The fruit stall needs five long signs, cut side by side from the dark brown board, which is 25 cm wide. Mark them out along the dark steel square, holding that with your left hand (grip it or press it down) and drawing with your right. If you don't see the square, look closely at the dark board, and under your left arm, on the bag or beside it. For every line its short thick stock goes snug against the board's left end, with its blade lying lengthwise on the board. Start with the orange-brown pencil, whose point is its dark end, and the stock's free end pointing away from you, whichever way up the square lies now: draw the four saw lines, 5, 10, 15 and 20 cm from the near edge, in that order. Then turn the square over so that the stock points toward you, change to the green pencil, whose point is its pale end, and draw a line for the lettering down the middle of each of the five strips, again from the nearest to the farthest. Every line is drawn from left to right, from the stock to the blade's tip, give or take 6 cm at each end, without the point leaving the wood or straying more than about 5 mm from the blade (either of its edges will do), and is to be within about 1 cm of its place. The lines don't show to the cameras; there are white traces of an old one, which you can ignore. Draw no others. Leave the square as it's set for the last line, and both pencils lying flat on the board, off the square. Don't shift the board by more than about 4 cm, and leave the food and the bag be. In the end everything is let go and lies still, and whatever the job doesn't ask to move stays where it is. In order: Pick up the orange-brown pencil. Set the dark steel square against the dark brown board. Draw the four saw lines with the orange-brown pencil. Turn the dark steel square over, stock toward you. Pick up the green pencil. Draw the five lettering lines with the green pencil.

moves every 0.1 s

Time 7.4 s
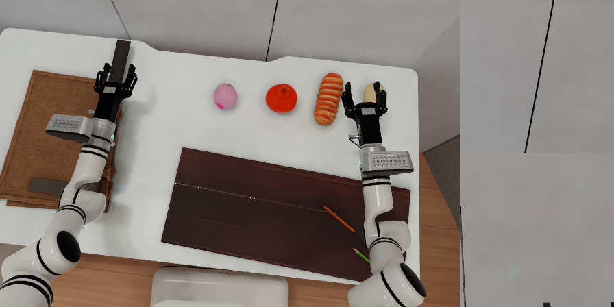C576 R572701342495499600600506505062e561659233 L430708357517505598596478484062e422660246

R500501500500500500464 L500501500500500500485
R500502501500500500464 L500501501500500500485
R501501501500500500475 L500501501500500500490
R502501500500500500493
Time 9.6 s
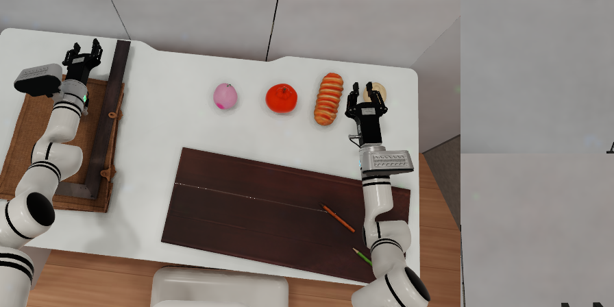C576 R572702342495499600600506505027e562660232 L405712376497535594597478511048e415645261

L470484522489491498500e491468520
L474481518488491497500e491464520
L479476515488492496500e492461519
L485471513489492494500e493459517
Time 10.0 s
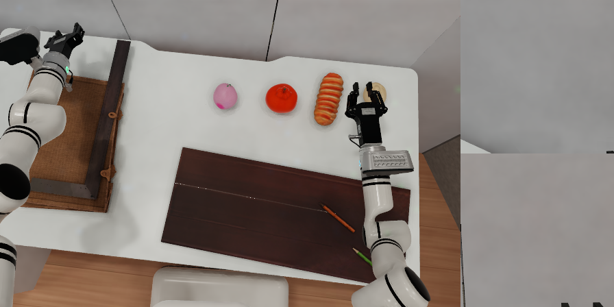C576 R572702342495499600600506505027e562660232 L396706382488552585593476527048e412631269

L491467509489492494500e494459514
L499466504489494493500e495458511
L504462500489496494500e494458508
L509461496489495492500e495459505
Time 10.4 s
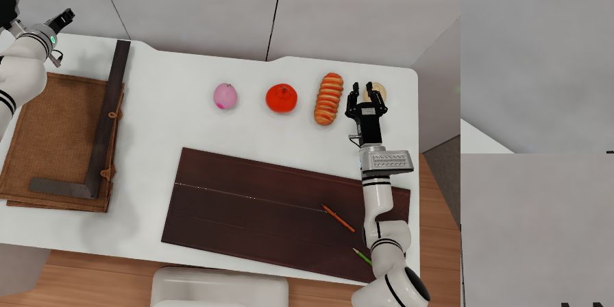C576 R572702342495499600600506505027e562660232 L396695381488567573588473540048e411614273

L514459493490497492500e497460502
L518459489490499493500e497461500
L520460486491499492500e497463498
L522460484492500493500e497465496
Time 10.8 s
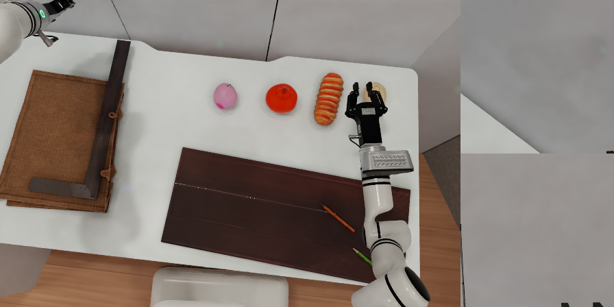C576 R572702342495499600600506505027e562660232 L404680376494579561584470546048e410600273

L522462482492500494500e497468494
L520464482493501495500e498472494
L517469482494502496500e497476493
L515474483495502497500e497480493
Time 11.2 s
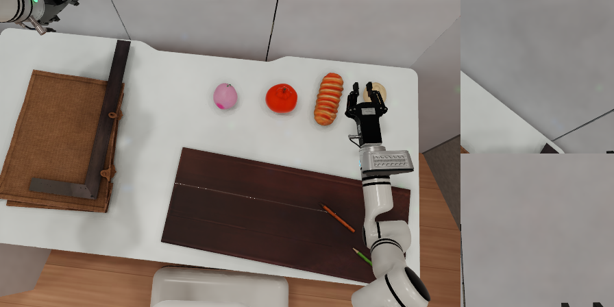C576 R572702342495499600600506505027e562660232 L413668368501585553582469548048e409590271

L512478486496501498500e498484494
L507484490497501498500e498488495
L504490494e499493497
L500496498e498496498
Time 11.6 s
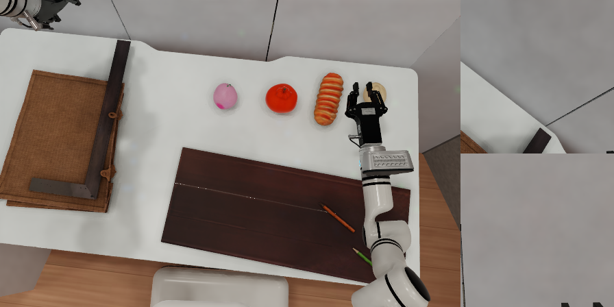C576 R572702342495499600600506505027e562660232 L416662364504587550582469548048e408585269

hold
hold
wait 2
R502501501500501500500e500500499
R506503502499503499500e501501498
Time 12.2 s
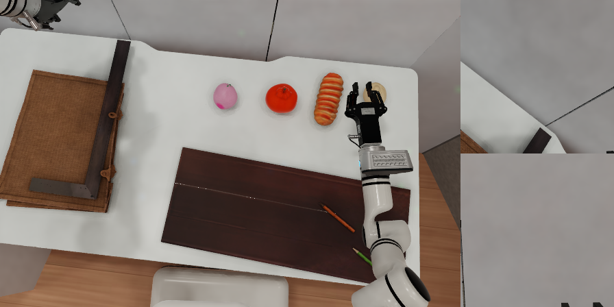C576 R572702342496500600600505504027e562660232 L416662364504587550582469548048e408585269

R513505504498506499500e503501496
R519507505497508499500e505502494
R523509506496510498500e507503491
R524510507494511498500e510504486
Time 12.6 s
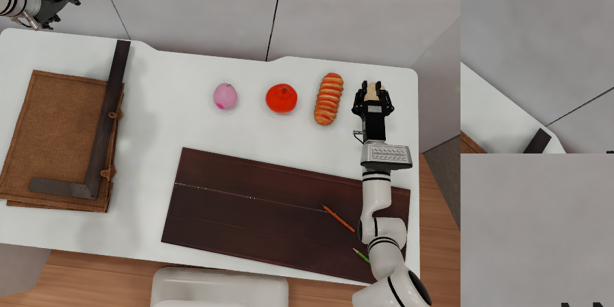C576 R579705344506504600600501494027e563660231 L416662364504587550582469548048e408585269

R524510505493510499500e511505483
R525509503492509498500e509504485
R522507503491508498500e508503486
R517502503491505499500e508503485
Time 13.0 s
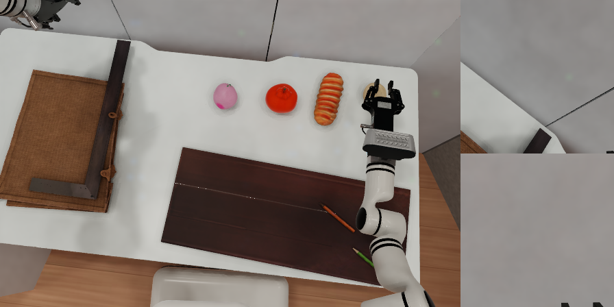C576 R589708347520516597598495481027e567662224 L416662364504587550582469548048e408585269

R512497502492502499500e508503485
R507491501493499497500e508503485
R503484500494497497500e507502484
R500477499496494496500e507502484
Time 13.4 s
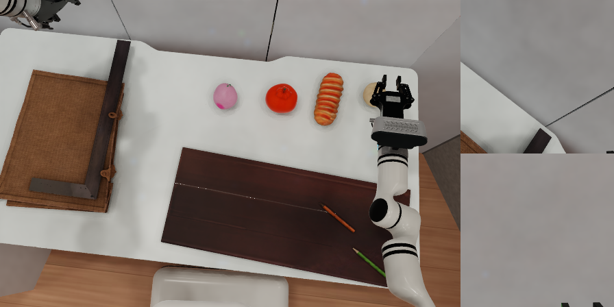C576 R591703347518524595598488485027e570663218 L416662364504587550582469548048e408585269

R495473498497492495500e506502485
R494471496498491491500e505501486
R492469495499491492500e504501487
R494471494500493494500e501502488
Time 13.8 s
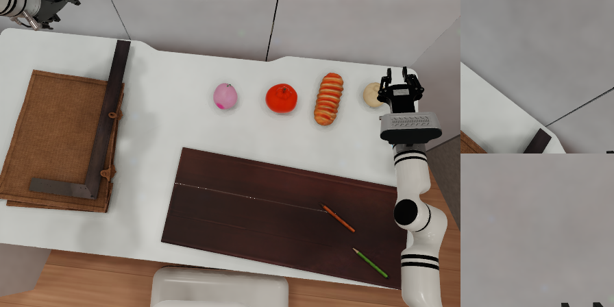C576 R589693346510526596597476496027e572663213 L416662364504587550582469548048e408585269

R491475494501493496500e500502490
R491483494501494495500e501501493
R496489496501497499500e501500495
R498496498e500500498
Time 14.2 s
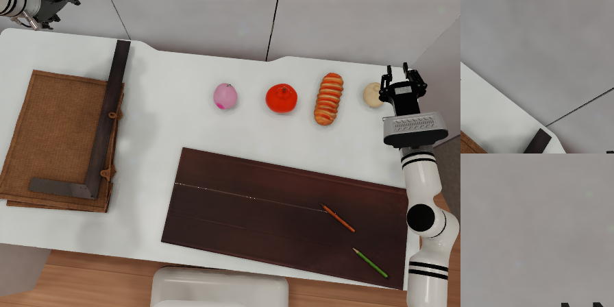C576 R585685344504524597595470504027e572664210 L416662364504587550582469548048e408585269

hold
hold
hold
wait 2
R500503495498499500500 L500503495499498500500
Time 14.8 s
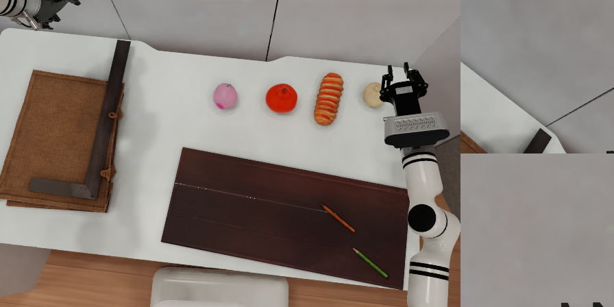C576 R585685344503525597595470504027e572664209 L415663364504587550582469548048e408585269

R499506489495499499500 L501507489498497500500
R497512477490497497500 L503513477496495499500
R492518468486494496500 L504517469495492498500
R493524457481493495500 L504524459493489497500
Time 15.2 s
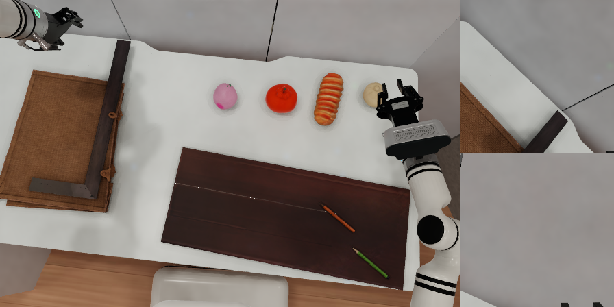C576 R583690334499540592594470515027e572665205 L415670353500590544575471560048e406581266

R496525450478493493500 L505527455493488497500
R495525447477492492500 L506529451492488497500
R495525446477491492500 L507528451492488497500
R495525446477491492500 L507528452492488497500
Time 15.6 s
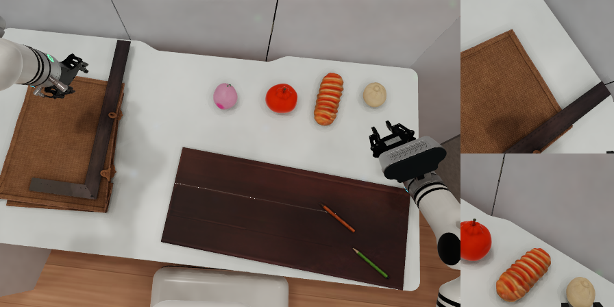C576 R579701312494568573589470535027e579661200 L416683333496595532559476577048e405576263

R496525447478492493500 L507529451492488497500
R495525447478491493500 L507530451491488496500
R495525447477491493500e522483506 L507530451491488496500
R494523448477491493500 L506532450491487496500
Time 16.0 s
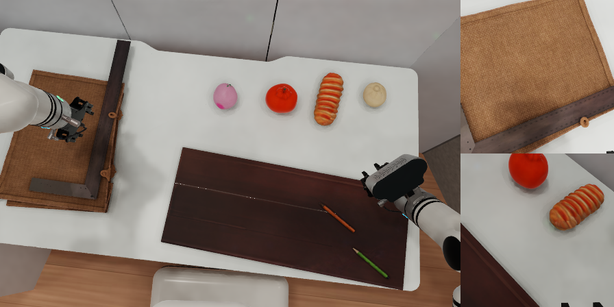C576 R575712290493588546581478554027e586656201 L417696313496598519541484590048e406575263

R495521449478491493500 L506533448491487497500
R495522449478492494500 L507532449491487497500
R494523449478492494500 L508532449491488496500
R495520456481493494500 L507529456492490496500
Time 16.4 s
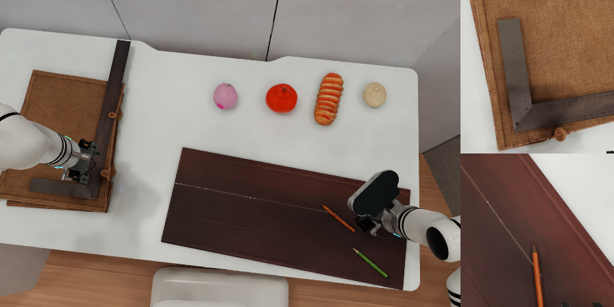C576 R572722269496599516573492568027e589653206 L418709293498600507523494597048e408578266

R496517463483493495500 L504526459492491497500
R497511476489495497500 L504518471495493498500
R497507484493497498500 L503512479496495499500
R498504493496499499500 L503505491
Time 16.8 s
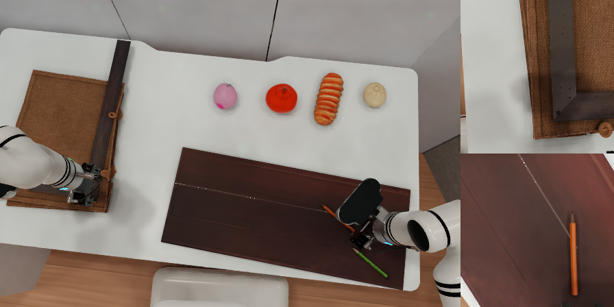C576 R571726259500600501569500573027e589653209 L419715283499600500514500599048e409582268

R499501498 L502502497
hold
hold
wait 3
L502500498e500500500
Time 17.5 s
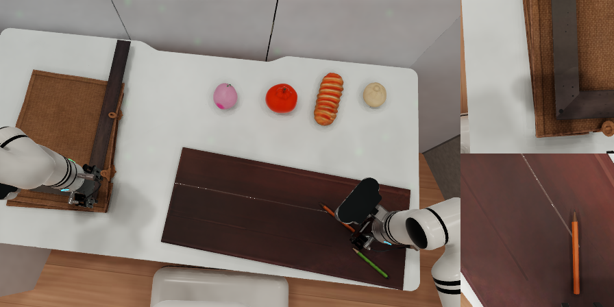C576 R571726259500600500569500573027e589653210 L419716283500600500513500599048e409582268

L505502493498502499500e498503501
L510505485495505498500e496507501
L513508478493505498500e493512502
L516509474493506498500e491516502
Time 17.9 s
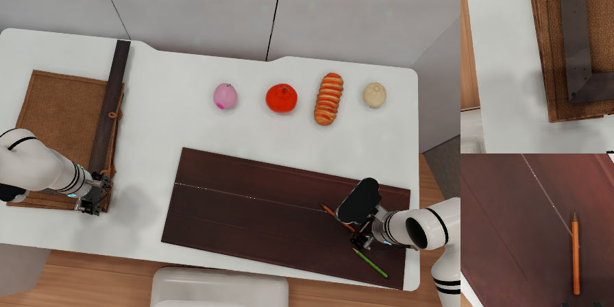C576 R571726259500600500569500573027e589653210 L423717278502600494518505598048e407584268

L517509471492507497500e488519501
L518509469491508497500e486522500
L517508472492508497500e485525499
L516506476494508497500e483526497
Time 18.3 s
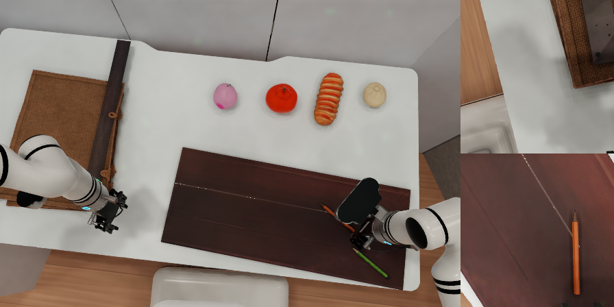C576 R571726259500600500569500573027e589653210 L433720267506598483532514594048e401594268

L513504481495507498500e482528494
L511503487497506498500e481529492
L507503494499504498500e481529490
L502502501501502499500e481529487
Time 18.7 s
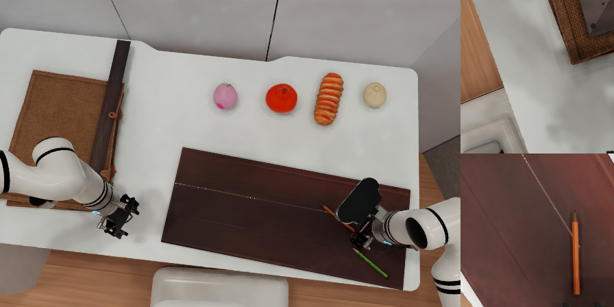C576 R571726259500600500569500573027e589653210 L438720264508598481539515591048e395604266

L497500507502500500500e482529485
L492499512503497501500e482528483
L485499516505494503500e484526481
L480498518505492504500e485524480
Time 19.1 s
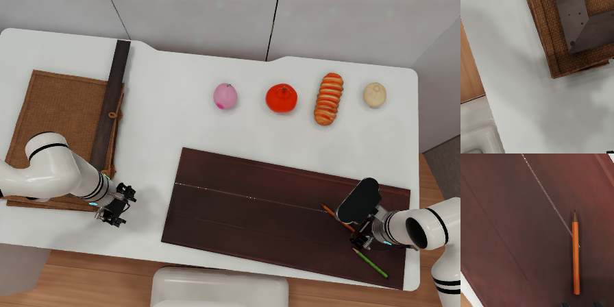C576 R571726259500600500569500573027e589653210 L437719271508599488536509593048e388614260

L476497517505492504500e486522480
L473497516505490504500e488519480
L471497513504490504500e489517481
L472497510503490504500e492514483
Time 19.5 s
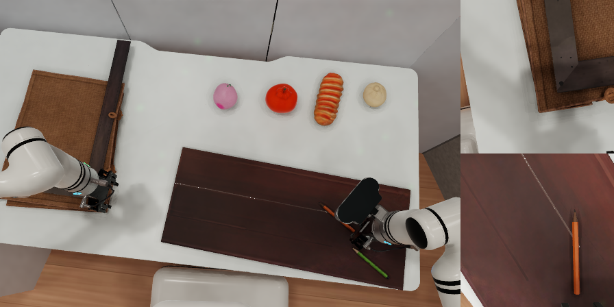C576 R571726259500600500569500573027e589653210 L426716280504600497522502598048e382623252

L475498507502491504500e494511486
L480498504502493503500e496508490
L488499502501496502500e497505494
L495500499e499502498
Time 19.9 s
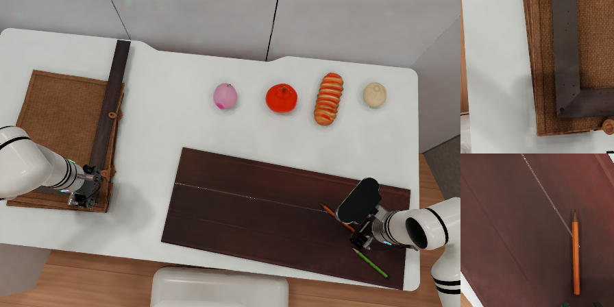C576 R571726259500600500569500573027e589653210 L419715282500600499514500599048e381625248

hold
hold
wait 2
R499507503 L495505502
R497513505500499500500 L489510503
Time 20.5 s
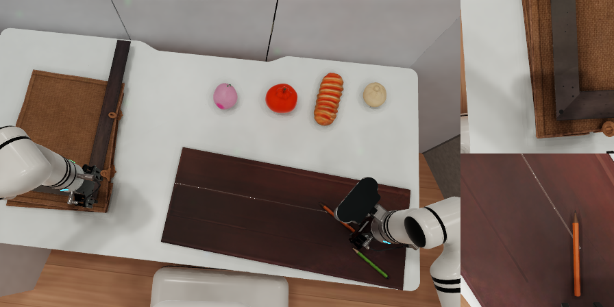C576 R570728260500600500568501573027e588653211 L418716283500600500514500599048e380626247

R495524509 L478522503
R494531511501498500500 L471530504
R495529508 L474531502
R497524505 L481529502
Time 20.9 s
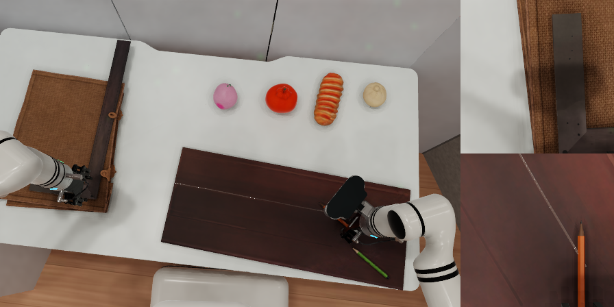C576 R569738263500600500567500574027e585656211 L408727285500600500514500599048e380629244

R499516502 L491521501
R500511501 L497514500
R501507500 L501508500
R501505500 L500506499
